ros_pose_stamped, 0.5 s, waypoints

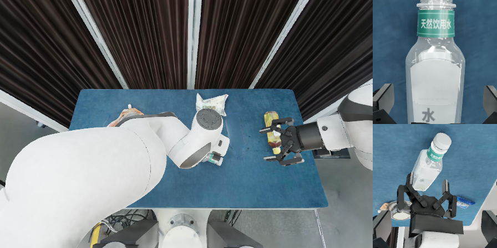R 403 -269 253, 0 70 -71, -100 0 0, 85. L 421 -67 71, -1 0 -100, -93 36 1, 85. Camera 233 -11 794, 40 1 -92, 3 -100 1
right_pose: {position: {x: 0.4027, y: -0.2694, z: 0.2528}, orientation: {x: -0.653, y: 0.654, z: 0.269, w: 0.270}}
right_gripper: {position: 0.0849}
left_pose: {position: {x: 0.4213, y: -0.0671, z: 0.0709}, orientation: {x: 0.566, y: -0.824, z: -0.003, w: 0.003}}
left_gripper: {position: 0.0849}

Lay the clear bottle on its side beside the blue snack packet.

right_pose: {position: {x: 0.4028, y: -0.2692, z: 0.2529}, orientation: {x: -0.653, y: 0.654, z: 0.269, w: 0.270}}
left_pose: {position: {x: 0.4235, y: -0.0677, z: 0.0259}, orientation: {x: 0.566, y: -0.825, z: 0.000, w: 0.002}}
